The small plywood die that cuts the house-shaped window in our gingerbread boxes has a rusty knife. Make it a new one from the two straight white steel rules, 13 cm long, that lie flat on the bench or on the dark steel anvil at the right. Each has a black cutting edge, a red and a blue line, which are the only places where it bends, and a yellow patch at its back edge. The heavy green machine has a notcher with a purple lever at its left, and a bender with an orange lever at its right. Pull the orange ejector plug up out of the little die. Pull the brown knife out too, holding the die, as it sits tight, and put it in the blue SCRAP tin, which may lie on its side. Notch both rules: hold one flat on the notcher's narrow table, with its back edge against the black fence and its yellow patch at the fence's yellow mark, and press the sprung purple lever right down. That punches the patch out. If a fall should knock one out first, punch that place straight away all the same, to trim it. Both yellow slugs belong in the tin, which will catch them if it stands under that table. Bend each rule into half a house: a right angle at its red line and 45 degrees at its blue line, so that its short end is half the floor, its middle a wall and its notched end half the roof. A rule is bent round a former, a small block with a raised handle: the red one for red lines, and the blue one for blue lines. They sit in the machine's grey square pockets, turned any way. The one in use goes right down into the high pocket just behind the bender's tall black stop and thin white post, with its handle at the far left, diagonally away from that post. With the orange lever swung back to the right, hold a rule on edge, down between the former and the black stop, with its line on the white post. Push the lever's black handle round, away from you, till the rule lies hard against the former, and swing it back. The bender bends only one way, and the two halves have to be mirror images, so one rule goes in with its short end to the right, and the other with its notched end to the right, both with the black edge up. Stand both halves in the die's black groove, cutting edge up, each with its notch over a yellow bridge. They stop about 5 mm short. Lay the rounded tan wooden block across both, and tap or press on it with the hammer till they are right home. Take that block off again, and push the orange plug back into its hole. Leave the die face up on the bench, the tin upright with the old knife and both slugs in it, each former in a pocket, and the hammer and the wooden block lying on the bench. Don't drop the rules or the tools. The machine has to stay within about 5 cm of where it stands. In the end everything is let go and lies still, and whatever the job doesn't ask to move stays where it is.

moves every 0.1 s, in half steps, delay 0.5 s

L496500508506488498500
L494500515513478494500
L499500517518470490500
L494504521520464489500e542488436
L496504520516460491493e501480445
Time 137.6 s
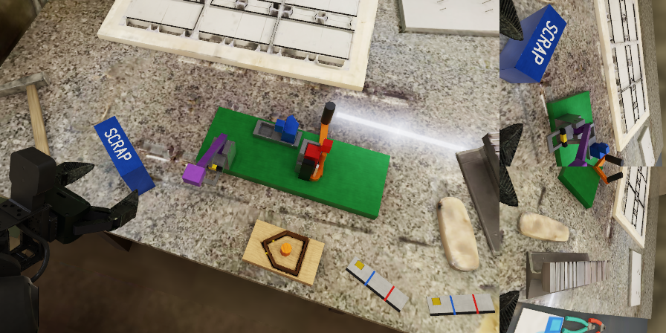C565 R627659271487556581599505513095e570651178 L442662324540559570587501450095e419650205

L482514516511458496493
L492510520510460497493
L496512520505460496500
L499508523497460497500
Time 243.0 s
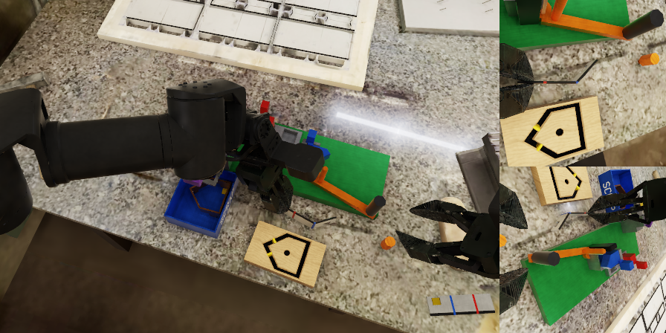C565 R569671302441568544560500580050e620611191 L518690316536591478449499414004e424602292

R582530442499472496506 L501502496
R579532440499474496506 L501502496
R578530443499476498500 L499502496
R578530443497478499500 L499502496
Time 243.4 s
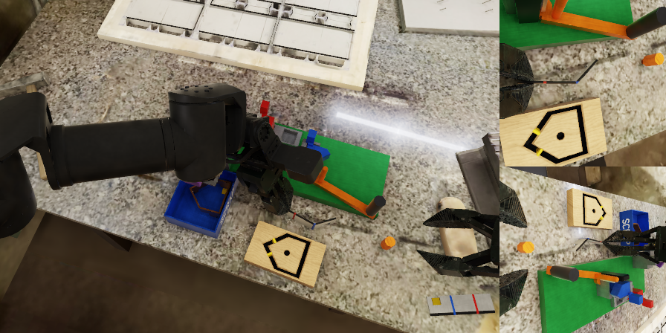C565 R578674295432568526536500593055e621611194 L519692316536591478449499414004e425603292

R576530444499480498500 L499502496
R567526453499484498500 L499502496
R558522458499486498500 L499502496
R534510481499494498500e497498524
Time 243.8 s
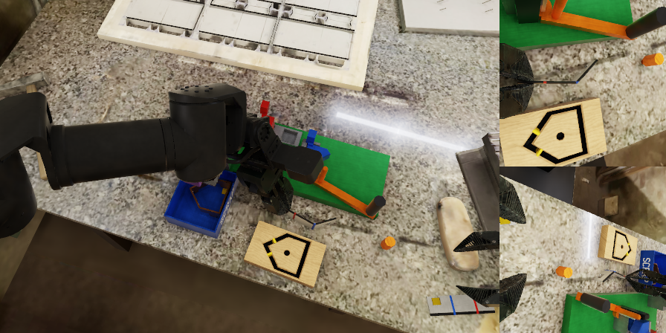C565 R592680282429570510513500599063e620612195 L519692316536591478449500414004e425603292

R515504499e503490510
R509498501
R506498500
R506498500
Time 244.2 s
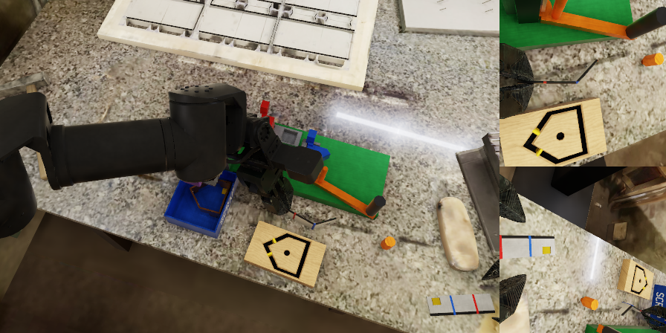C565 R606685270429570498498500600065e618615200 L519692316536591478449500414004e425603292

R506500500
R506500498
R504500499
R504500499
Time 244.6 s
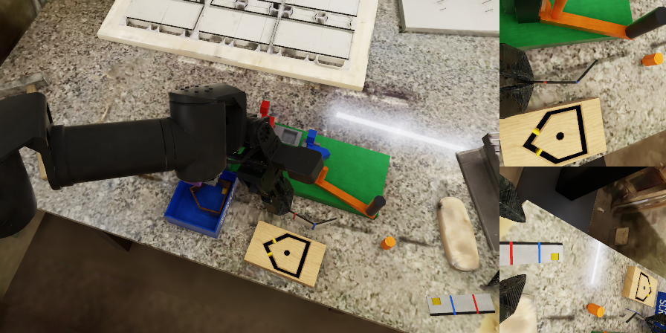C565 R608686268429570497496501600065e618615203 L519692316536591478449500414004e425603292

R506500498
R506500498
R504500499
hold
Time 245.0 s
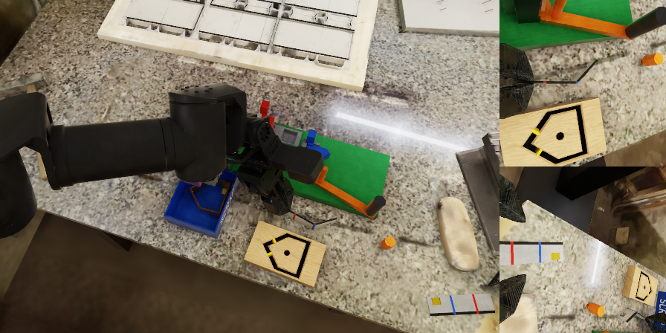C565 R608686268429570497496500600065e618615203 L519692316536591478449500414004e425603292

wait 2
R490518503500500500483 L499502498500500500521
R482536508500500500483 L499502498500500500521
R475546508501498502486 L499500498500500500518
R477544507501498502494 L501496502500500500507
R487534506e489508525 L501476502
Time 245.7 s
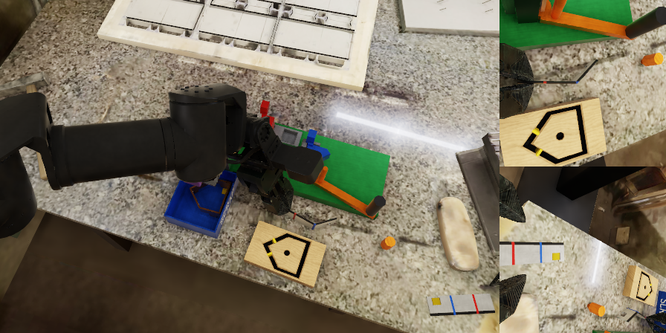C565 R609686268429571497496501600065e618615203 L519692316536591478449500414004e425603292

R493526504e493502523 L501458502
R503518503 L502446506
R499514504 L502446508
R497508505 L502466508
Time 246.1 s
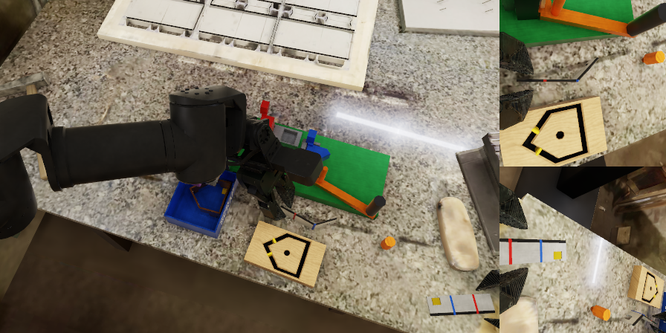C565 R606693269429570497496500600049e616617206 L519693315536591478449499414022e425603292

R499504503 L502482506
R501500502502500499460 L501492504
R500500500500500500460 L501494502
R499502496499498498461 L501494504
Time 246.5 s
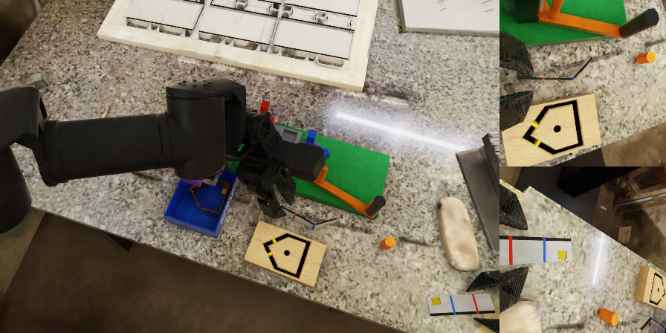C565 R605698269429570497496500600048e613619210 L518687314535591477449498414023e424601292

R499504496499498498466 L501494504
R501504496498500501466 L501492504
R501504496498500501466 L501492504
R499504496 L501494504
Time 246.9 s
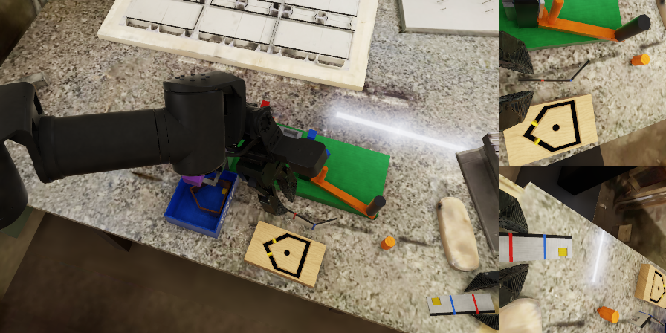C565 R605698270429570498496499600038e613620211 L519684315536591477449499414023e424599293

R499504498 L501494504
R499504496 L501494504
R499504498 L501492504
R501504496 L501492504
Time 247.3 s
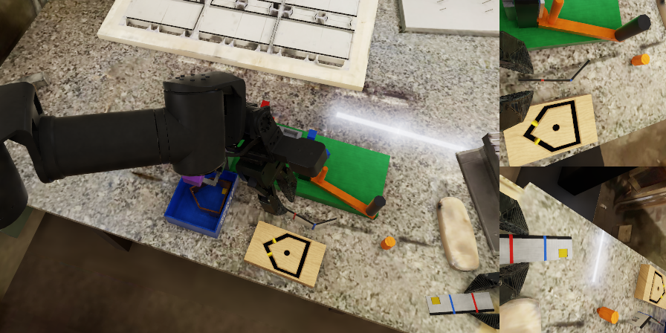C565 R605698270429570498496499600036e613619211 L519684315536591477449499414023e424599293

R501504496 L501494504
R501504497 L501496502
R501504497 L501496502
R499504498 L501494502
R499504496 L501494502
R501504496 L501496502
R501504496 L501496502
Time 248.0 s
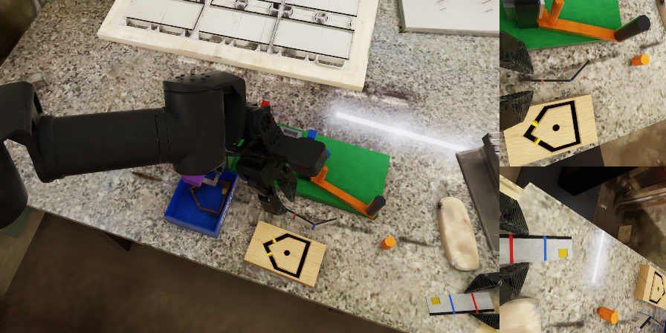C565 R605698270429570498496499600036e613620211 L519684315536591477449499414023e424599293

R501504496 L501494504
R501504496 L501494504
R501504496 L501496502
R501504497 L501496502
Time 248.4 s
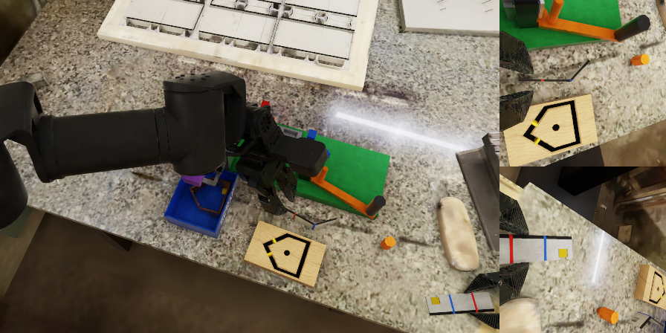C565 R605698270429570498496499600036e613620211 L519684315536591477449499414023e424599293

R501504496 L501494504
R501504496 L501494504
R501504496 L501496502
R501476496 L485470505500496494496
R499446498 L471446507499492490500
R493434504 L448410515498486486487
R485440511 L437388514496482482489
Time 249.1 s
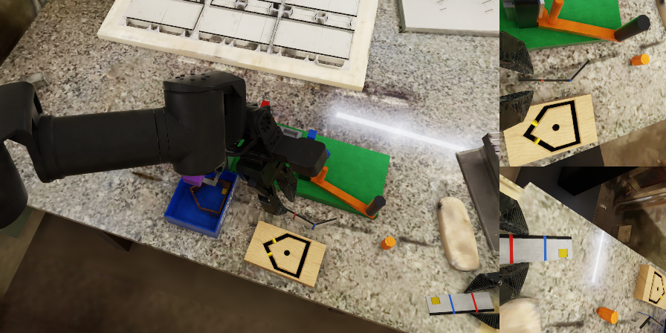C565 R605698270429570498496499600036e613619210 L519684315536591477449499414023e422599292

R455456523502504499490 L426376518496480480487
R434464536502508499490e520464472 L427376515496480480492e406474442
R406470541503508501490 L427376515498480480491e412476436
R392470550503508501490 L427380513495480478500
R381468554503506501490 L424404512496480480500
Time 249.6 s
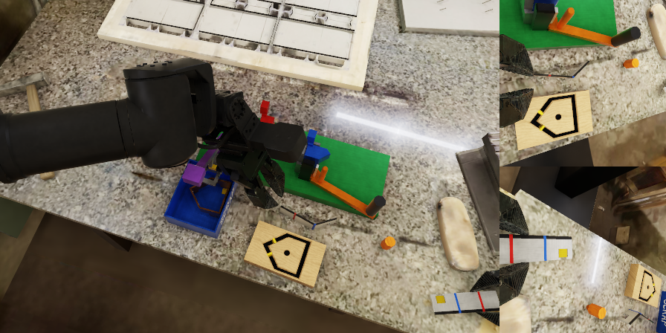C565 R603690270429570497496501600036e618614204 L511672315544587477455499411015e412596289

R377470555503508501490 L425426510498482482500
R375470555503508501490 L434470503498486486500
R372470552503506501490 L439502501497488490500
R372470552503508501490 L441528494497490490500
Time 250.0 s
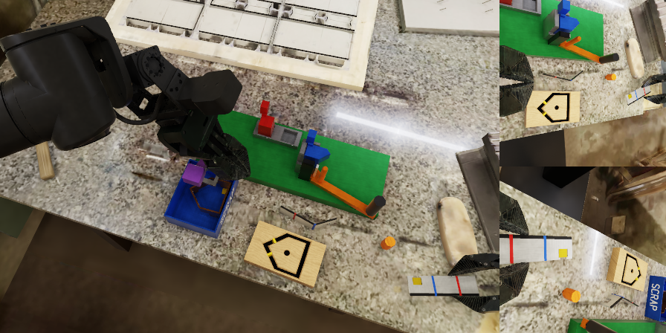C565 R589684278429571502504501600036e621609199 L497649317559579481468500405000e393590278

R369470551503508503490 L439540495497488490500
R367470550505508503490 L458532495497492497500
R365470550503508503490 L484514497
R364468548503506503490
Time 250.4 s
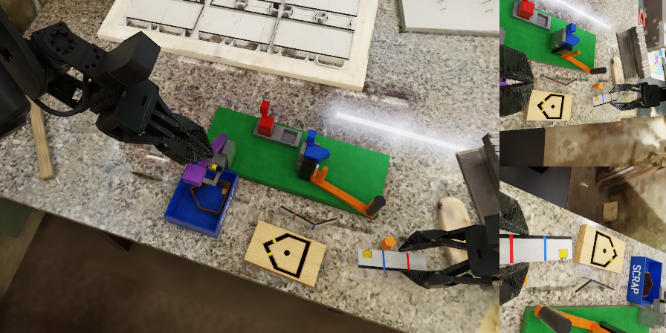C565 R566681288430571507512501599036e620610201 L483637319569571486479501402000e381585265

R365466550503506503490
R364466548503508503490
R364468548503508503490
R369468545503506503490
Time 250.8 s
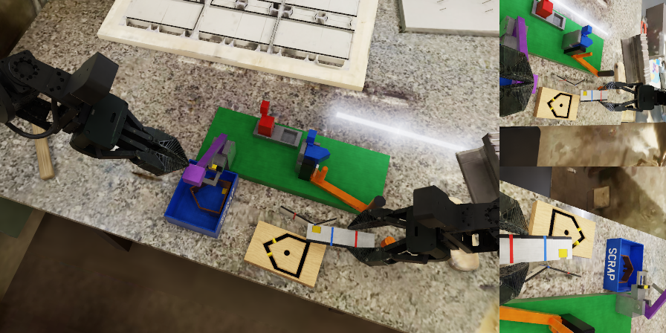C565 R542678298431571514520501598036e615615211 L474643318573567489485500401000e376584257

R377470542503506503490
R407484539
R430496536501500504490
R456512540
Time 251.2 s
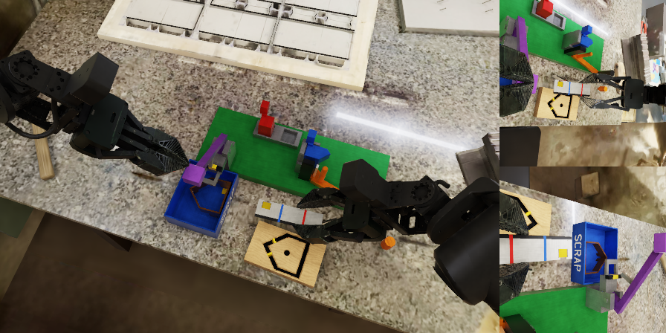C565 R515674309433571520529500596036e602623226 L474643318573567489485500401000e376584257

R462516540
R478510524
R490498509
R496490506
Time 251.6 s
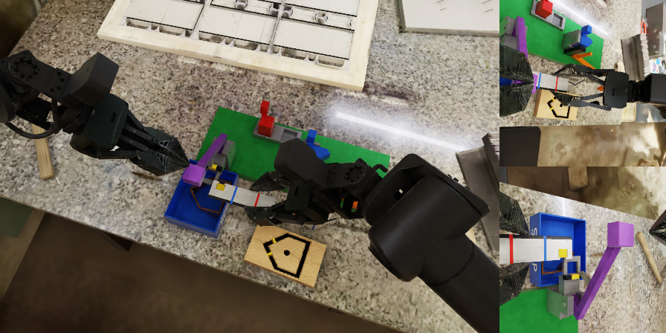C565 R498672315433570523532500595036e590626236 L474643318573567489485500401000e376584257

R497492505
R497492503
R497492503
R497492503
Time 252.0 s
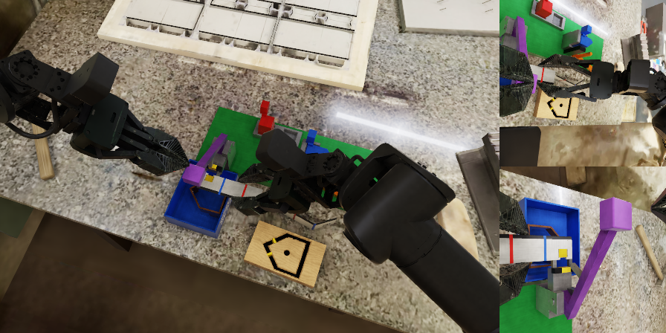C565 R492676321433570523532500595036e584627240 L474643318573567489485500401000e376584257

R497492503
R497492503
R497492503
R496494501
R498496501
R498496501
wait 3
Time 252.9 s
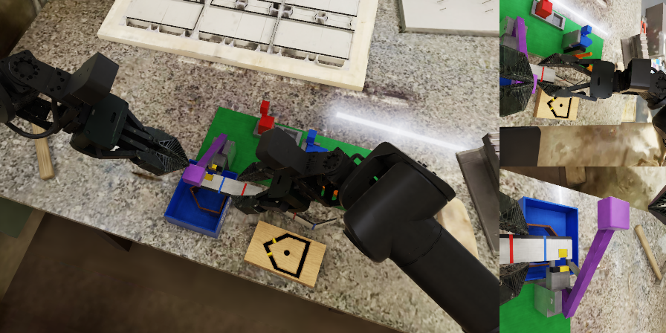C565 R492675321432570523532500595036e584627240 L474643318573567489485500401000e376584257

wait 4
R501500504499502498490 L500504500
R502504508 L500508500
R503504510502502499490 L500510500
R504506507 L500512500
R504506505 L500514500
R506506504 L500514500
R504506505 L500514500
R504504505 L500512500
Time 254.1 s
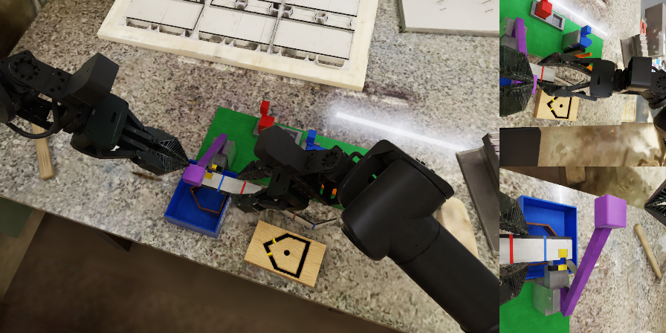C565 R492675322433570524533499595036e584626241 L474643318573567489484501401000e376584257

R503504503 L500510500
L500506500
L500506500
L500504500
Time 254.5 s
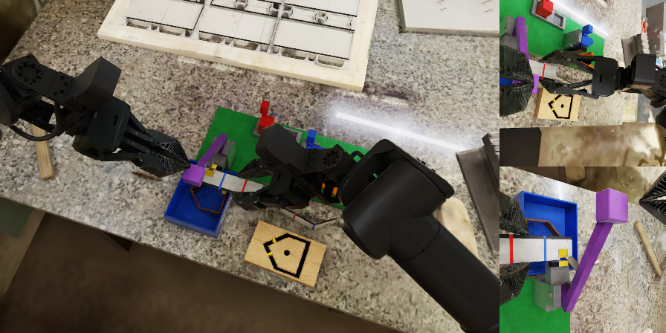C565 R493675323433570524533499594036e584626241 L474645318573567489484501401000e377584257

L500504500
L500504500
L500504500
L498504501
